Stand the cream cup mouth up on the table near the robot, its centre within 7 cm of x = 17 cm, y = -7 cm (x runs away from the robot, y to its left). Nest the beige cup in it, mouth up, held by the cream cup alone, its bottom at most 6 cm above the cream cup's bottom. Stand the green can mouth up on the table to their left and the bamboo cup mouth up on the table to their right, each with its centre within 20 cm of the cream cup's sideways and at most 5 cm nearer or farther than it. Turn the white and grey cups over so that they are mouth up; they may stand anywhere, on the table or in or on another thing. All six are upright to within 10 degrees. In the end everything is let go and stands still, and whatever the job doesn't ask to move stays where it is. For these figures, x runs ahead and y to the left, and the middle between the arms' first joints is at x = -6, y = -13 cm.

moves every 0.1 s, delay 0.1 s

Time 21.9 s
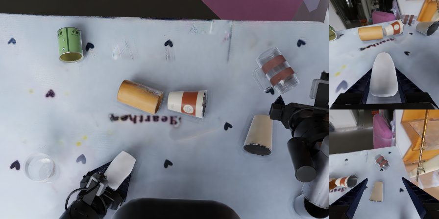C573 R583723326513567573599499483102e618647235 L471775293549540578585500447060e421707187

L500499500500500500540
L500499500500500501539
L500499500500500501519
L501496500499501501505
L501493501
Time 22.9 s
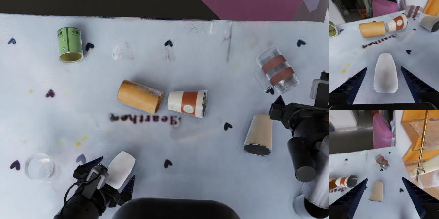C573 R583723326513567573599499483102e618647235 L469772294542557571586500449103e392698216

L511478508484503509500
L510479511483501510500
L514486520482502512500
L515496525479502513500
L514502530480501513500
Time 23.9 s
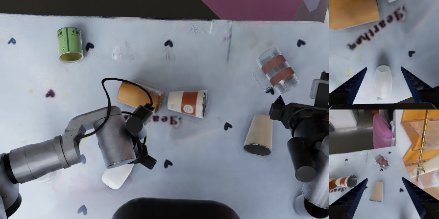C573 R583723326513567573599499483102e618647235 L477772303504600505584499446103e418693272

L482511477477499515500
L484511477477499515500
L484510478478499514500
L483510479480499514500
L487507486488499509500e527493507
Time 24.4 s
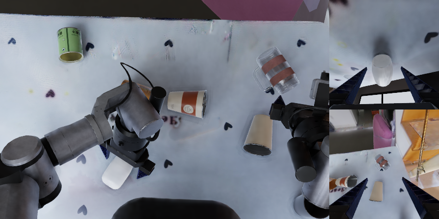C573 R583723326513567573599499483102e618647235 L469777290479591465584499446103e436692278

L492504491495499505500e509493506
L492502499
L496501500
hold
hold
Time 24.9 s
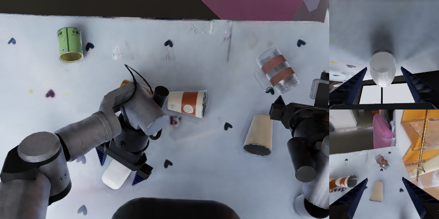C573 R583723326513567573599499483102e618647235 L467779288476589461585500447103e442690280

L499499501500500500460
L499499501500500500460
L499500501500500500460
L499500501500500500460
L500500501500500500460
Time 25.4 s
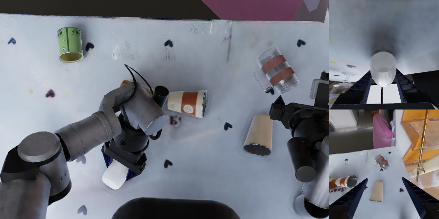C573 R583723326513567573599499483102e618647235 L467779288476589461585500447057e442690280

L500500500500500500460
L500500500500500500460
L500500500500500500460
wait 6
L500494500501500499490
L500489501503500499490
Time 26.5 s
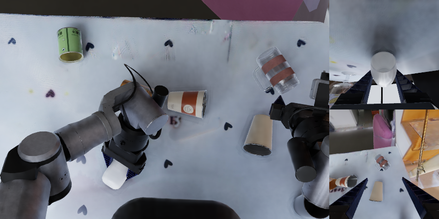C573 R583723326513567573599499483102e618647235 L467778288476589462585500447057e438689280

L494482508509499496490
L489477513515498493490
L479478523520498491490e437474498
L476481529522499490490e439472492
L467486535523499491490
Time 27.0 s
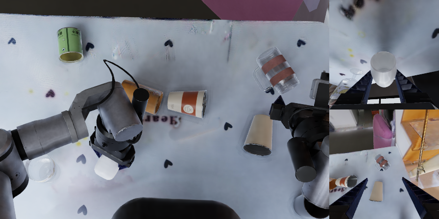C573 R583723326513567573599499483102e618647235 L459768299489599488588504452057e416682277

L467490537524498490490
L464493537524497490490
L463494536523498490490
L461495534523497490490
L459495533524497490490
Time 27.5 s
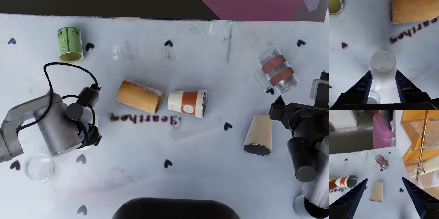C573 R583723326513567573599499483102e618647235 L444765318506596527590506457057e392674265

L457496530523497490490
L454496528523497490490
L450496527523496491490e484505457
L448498524523496491490e491517457
L449501522523495490490
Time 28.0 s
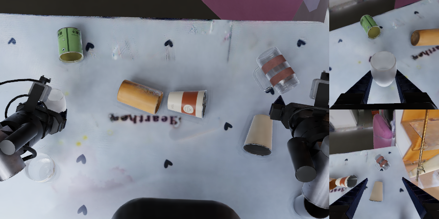C573 R583723326513567573599499483102e618647235 L421760337523569569593504464057e380675244

L450505519522495490490
L455510515520495491490
L460514513518495493490
L473519508511496496490
L483521505505497498490
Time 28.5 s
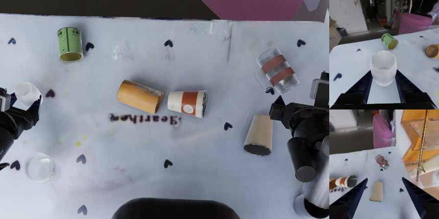C573 R583723326513567573599499483102e618647235 L403766345527539588596500470057e386692233

L493514504
L497511501
L499505500
hold
hold
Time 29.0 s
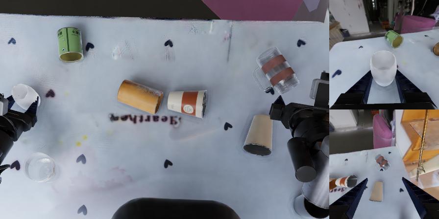C573 R583723326513567573599499483102e618647235 L401770346527537589596500472057e391697235

hold
L500500500500501501540
L500500500500501501540
L499499500500500500540
L499500500499500500522
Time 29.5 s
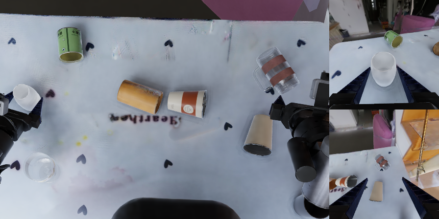C573 R583723326513567573599499483102e618647235 L402770346527537589596500471089e391697235

L498494497499500500507
L499488494
L503473496
L508461499
L523465523498493497500
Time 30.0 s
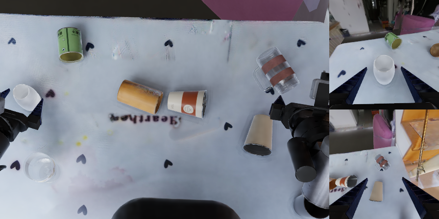C573 R583723326513567573599499483102e618647235 L402760345526538589596500471103e389695234

L534479542494487495500
L545484553492483493500
L543487554490480493500
L544491551491480493500
L541493549492480494500
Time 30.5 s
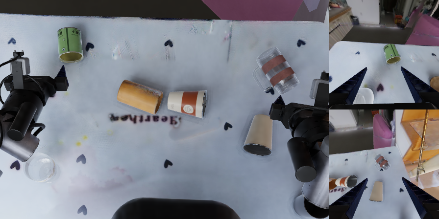C573 R583723326513567573599499483102e618647235 L418755366504550586600491501103e396699244

L525506532494487495500
L511512519497495497500
L496513505498497500500
L500504502
hold
